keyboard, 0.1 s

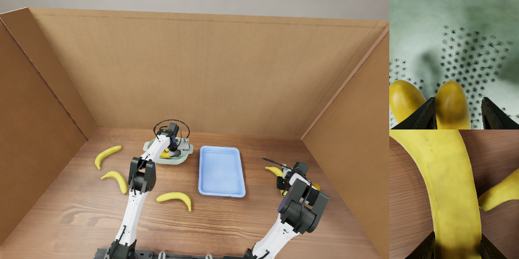R 527 876 397, 25 92 31, 95 -16 -28, 32. L -96 849 599, 19 96 23, 20 19 -96, 41. Camera 901, 1 72 69, 100 -2 0

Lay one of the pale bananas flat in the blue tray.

R> a9 r9 w5 q2 x32 L> r7
